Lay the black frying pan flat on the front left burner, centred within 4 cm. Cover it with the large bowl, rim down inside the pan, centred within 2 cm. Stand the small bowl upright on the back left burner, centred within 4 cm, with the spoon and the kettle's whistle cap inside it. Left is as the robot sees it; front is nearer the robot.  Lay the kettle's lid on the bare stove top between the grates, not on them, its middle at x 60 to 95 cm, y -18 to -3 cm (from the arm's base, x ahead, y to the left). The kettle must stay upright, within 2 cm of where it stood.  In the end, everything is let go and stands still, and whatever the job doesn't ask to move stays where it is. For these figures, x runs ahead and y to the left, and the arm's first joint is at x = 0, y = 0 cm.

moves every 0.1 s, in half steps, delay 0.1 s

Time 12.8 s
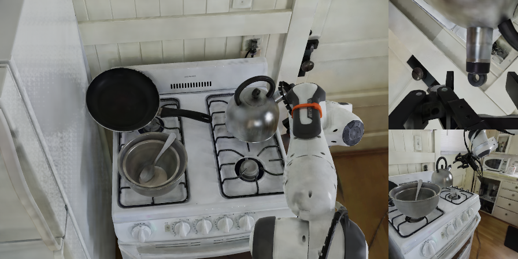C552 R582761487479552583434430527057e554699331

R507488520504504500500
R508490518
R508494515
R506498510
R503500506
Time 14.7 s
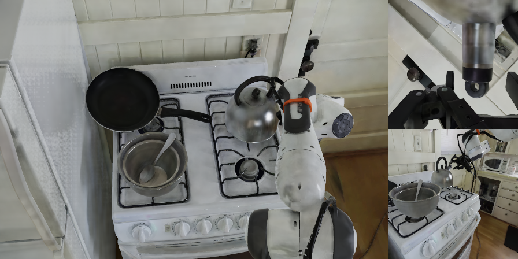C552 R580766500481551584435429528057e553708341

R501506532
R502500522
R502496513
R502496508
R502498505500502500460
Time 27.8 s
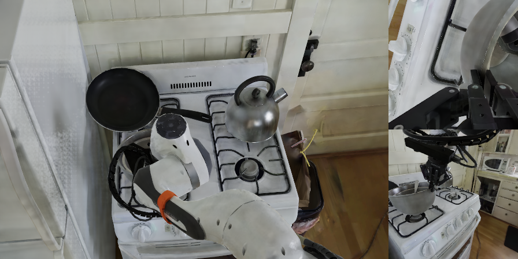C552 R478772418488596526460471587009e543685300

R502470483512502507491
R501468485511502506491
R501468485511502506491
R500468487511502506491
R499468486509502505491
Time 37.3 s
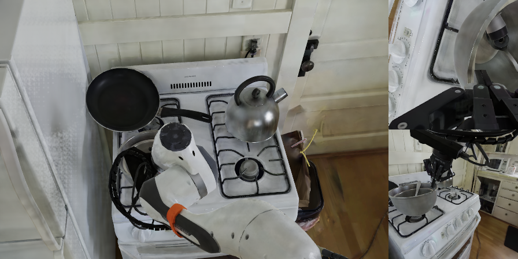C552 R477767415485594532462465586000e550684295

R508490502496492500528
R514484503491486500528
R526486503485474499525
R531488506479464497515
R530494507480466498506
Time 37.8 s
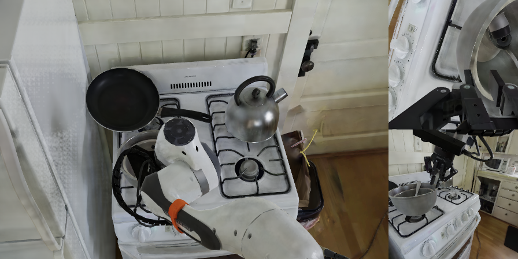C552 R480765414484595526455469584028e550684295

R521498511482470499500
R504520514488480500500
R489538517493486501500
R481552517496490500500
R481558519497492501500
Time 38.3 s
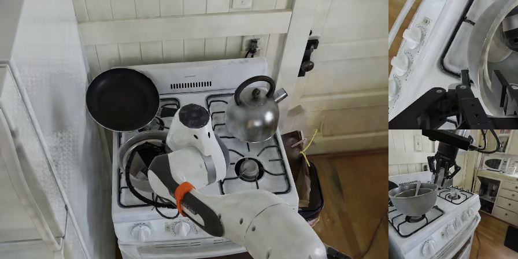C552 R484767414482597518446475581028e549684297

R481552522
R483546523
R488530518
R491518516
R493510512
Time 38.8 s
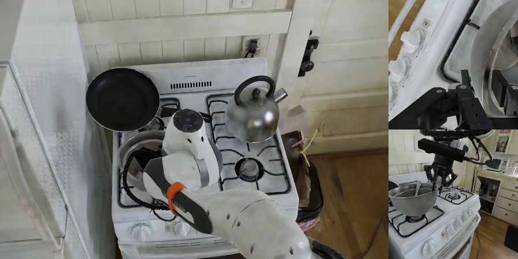C552 R482774416483597517445477580028e545685300

R494506511
R494506511500496504472
R494506511500496504472
R496506511501498503475
R497506510502498501485
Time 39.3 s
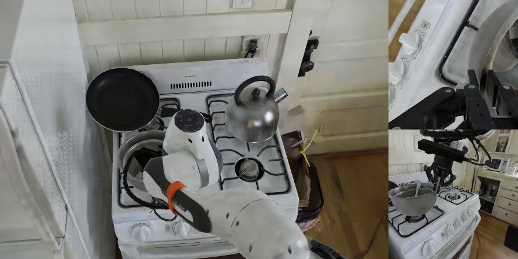C552 R481774417481597516445476580009e545685300

R498504508500500500491
R497504505500500500491
R498502504504500500491
R497502505508500502491
R497500505511500504491
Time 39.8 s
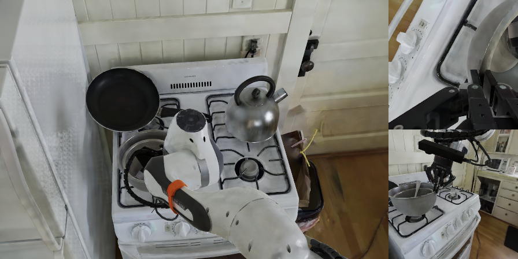C552 R481775417480597517444475579009e545685300

R497500505513500505491
R498498504516500504491
R499496502516500504491
R500494500518500505491
R500494500519500503491
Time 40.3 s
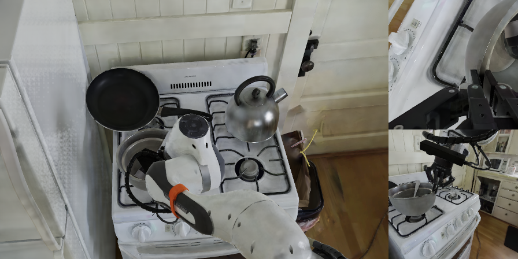C552 R480775418477595522446469578009e546685299

R502492501519500503491
R503492499519500503491
R506490497517500502491
R509486496516502504491
R507486495512502502491
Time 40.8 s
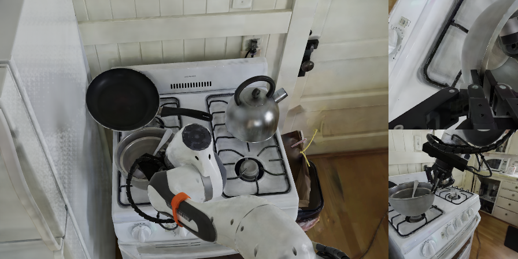C552 R479775419474592530446461574009e548684298

R508486493509502500491
R508486493507502499491
R508486493506502501491
R507486492
R507488492
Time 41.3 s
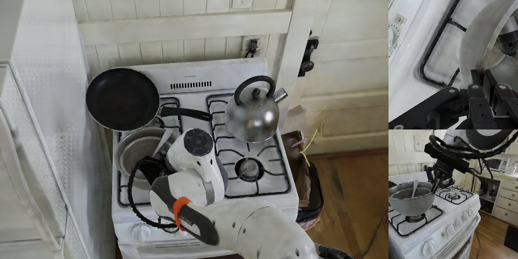C552 R480775420474591533446458573009e549684297

R505488491
R504488493
R501492494
R500496496
R498500495
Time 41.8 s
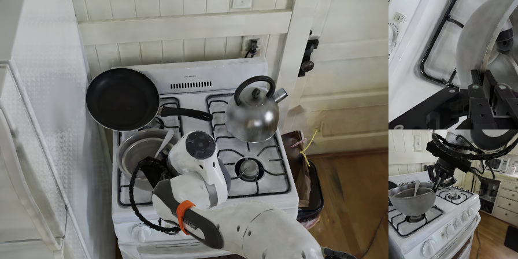C552 R481773419474590535447457573008e551684296

R497500496
R496502498
R496502498
R496502498
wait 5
R500502500498500499514
R500502500498500499509
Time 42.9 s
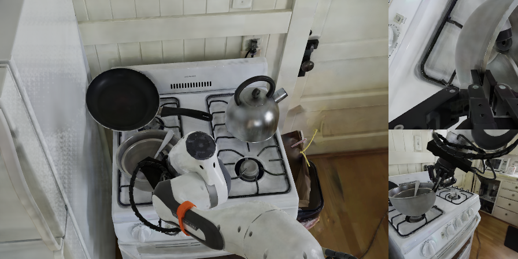C552 R480773419474590535447456573008e551684295

R500502500498500499508
hold
R504502502
R504502502
R503502504
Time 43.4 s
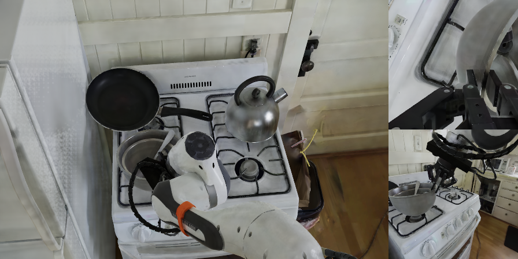C552 R480773418474590534447457573017e551684295

R503500504
R503500504
hold
R498502499485500494500
R497506496471500491500
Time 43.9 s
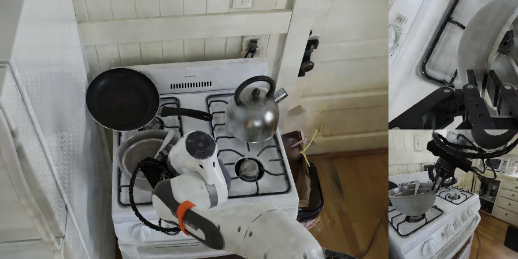C552 R481774418475591532446459574017e550684296

R495510502469500490500
R491514513474500488500
R490522518484500491500
R489524519492498493500
R490520518
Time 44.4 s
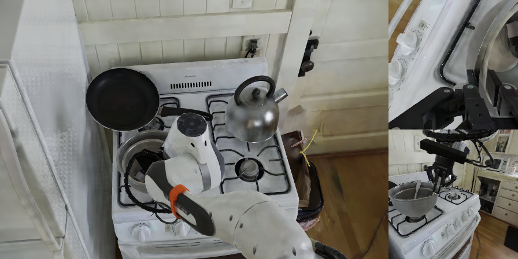C552 R481775416481597518445474579017e546685299

R493512512
R495506509
R496502507
R496500507499500502483
R497502505499500502483
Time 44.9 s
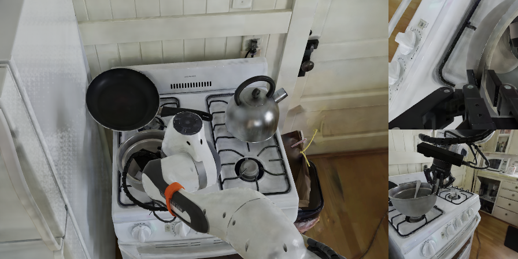C552 R480776417482597517444475579014e544685301

R497502505499500502486
R498504504500500500491
R497504501500500500491
R498504499500500500491
R498504499
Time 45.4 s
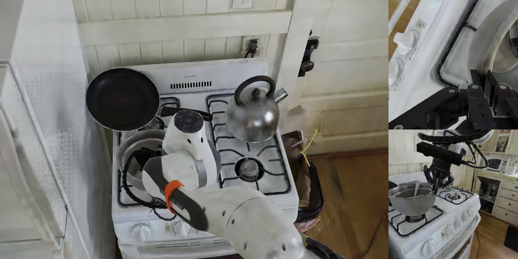C552 R480776418481597517444475579009e543686301

R498504499
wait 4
R498502499504500502491
R498502499506500501491
R499502502508500502491
R500500500510500503491
R500498500511500504491
R501496498514500503491
R502494496514500503491
R505492496514500503491
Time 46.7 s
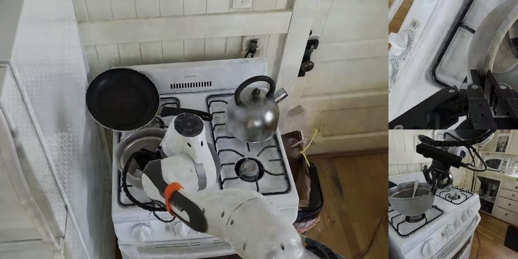C552 R479777419480596521445471578009e543686301

R507490495514500503491
R507488495516500504491
R507486495516500504491
R506484497517502502491
R506484497514502503491
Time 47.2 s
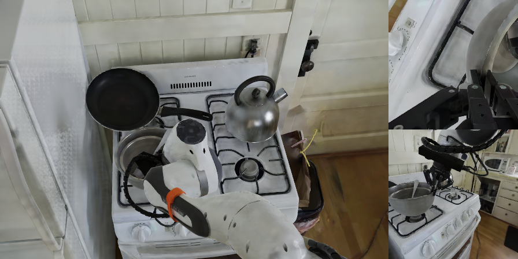C552 R479778419478594525445467576009e545685300

R506482497512502502491
R505482496510504503491
R505482496510504503491
R506482494508504502491
R506482494
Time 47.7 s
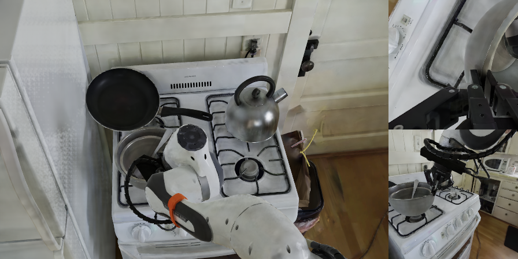C552 R479777420478593529445463575009e546685299

R506486494
R501486498
R497488501
R495488504
R496490507
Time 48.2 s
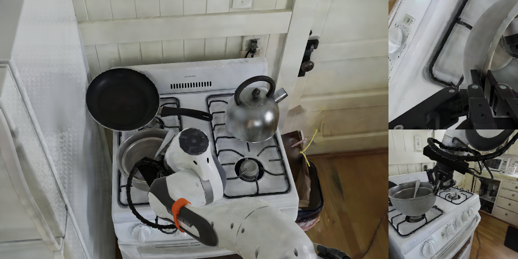C552 R481776418478593530446463576009e548684297

R496492507
R496494507
R496496507
R497496505
R497498505
R499498506
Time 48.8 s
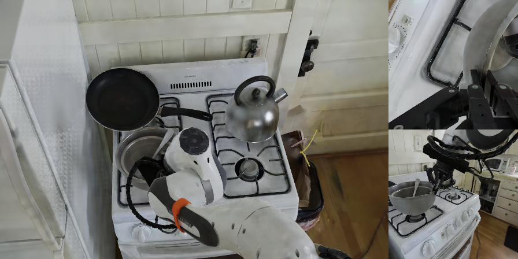C552 R480775418477592531446462575009e549684297

R500500504
R500502504
R501502503
R501504503
R501504503
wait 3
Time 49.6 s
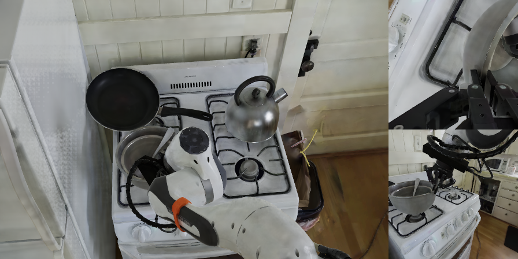C552 R480775419477592531446462575009e548684297

hold
hold
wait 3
R515498497
R530496498501500503491
R559492496
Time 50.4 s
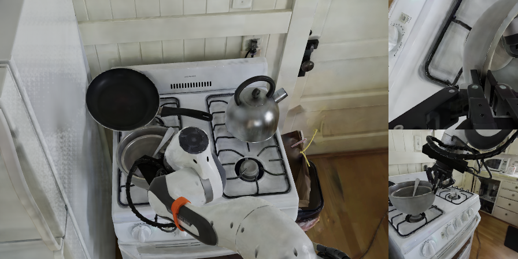C552 R481775420478592531447462576009e549684297

R584490491503498504491
R611490485503496504491
R626492478503494504491
R633496472503494504491
R631498469503494504491
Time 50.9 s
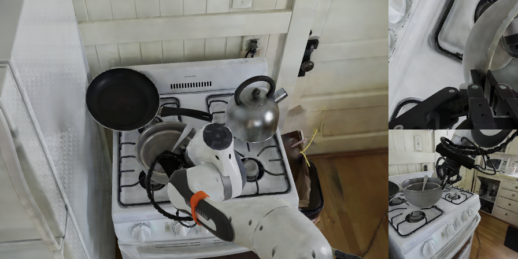C552 R499774423478592532448461576009e555684294

R627500467503494504491
R623502467501492503491
R620502468501492503491
R620504468499492502491
R617504468499492502491
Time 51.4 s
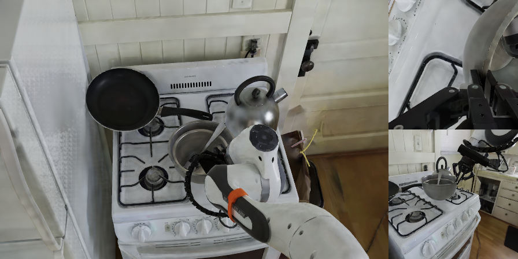C552 R525774422478592534449460576009e564684288

R616504467499492502491
R615504469498492504491
R613504468498492504491
R611504472500492504491
R608504473500492504491
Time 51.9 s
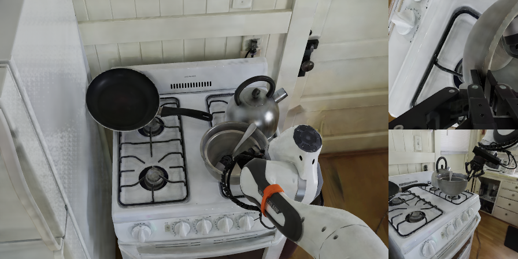C552 R549773421478592533449460576009e570684284

R590512474500492504491
R570518477498492504491
R536524481498490504491
R507530483498490504491
R490524485499492506491
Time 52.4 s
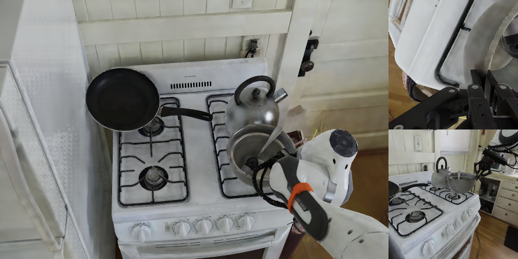C552 R566775420479592534448460576009e573685282

R480522487499492506491
R478518490499494506491
R480514491499494506491
R480514491499494506517
R479512493501494507517
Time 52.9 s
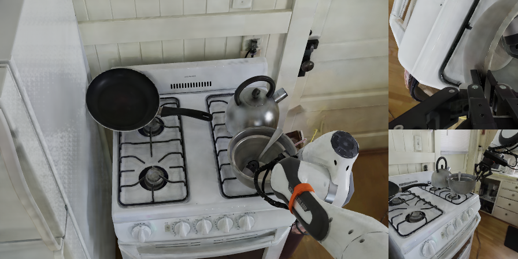C552 R566777419479592533448461576009e573685282

R483512493500496504517
R490514493499496502507
R496516491
R496516491
R498512492
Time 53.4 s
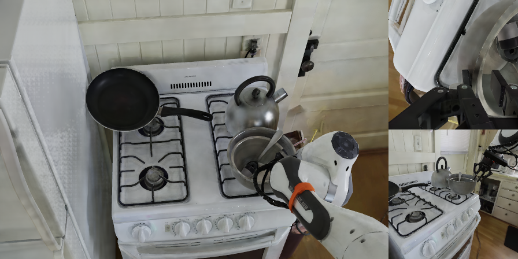C552 R563777419476591532447460574026e574685282

R500508496
R502504496
hold
hold
hold
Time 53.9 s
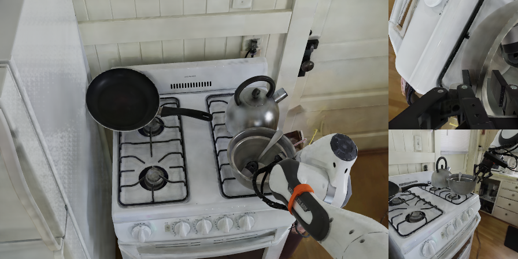C552 R563778418476591532447460574026e575685281

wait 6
R508482493
R512464486
R515428476500502500500
R513398464
R460406481500508504500
R409426503501512507500
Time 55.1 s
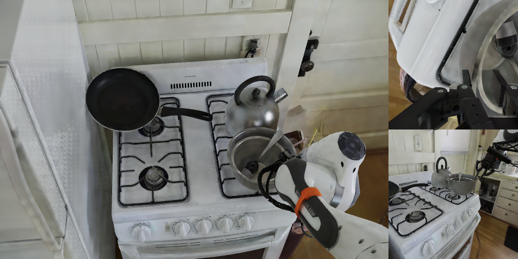C552 R565768416475590535447457573026e576686277

R367460523501516507500
R346486537500518504500
R335502551502520505500
R336510559502522508500
R339516565504522509500
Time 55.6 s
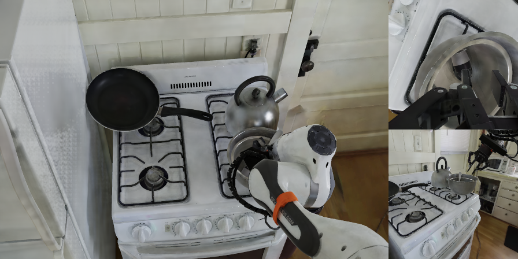C552 R538761421474587541455451575026e572685278

R343518571504522509500
R344522577504522509500
R345522584503522511500
R346528591503522511500
R344536597504522509500
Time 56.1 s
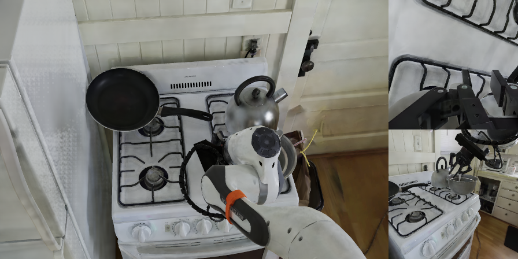C552 R510764431473583548465445576026e559684290

R346544603504522509500
R346550607504522509500
R347554610504522509500
R346556612506522510500
R344556611506522510500
